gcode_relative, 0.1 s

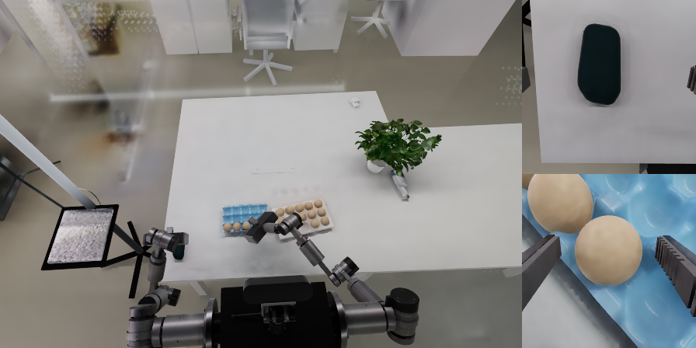R 489 75 51, 42 48 -77, 75 -66 -1, 55. L 388 400 143, 28 1 -96, -1 -100 -1, 92. Camera -96 46 1393, 55 -3 -83, -6 -100 0

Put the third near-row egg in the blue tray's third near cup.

T1 G91 G1 X-2.3 Y-4.3 Z11.1 A0.1 B-0.1 C0.1 S54.2
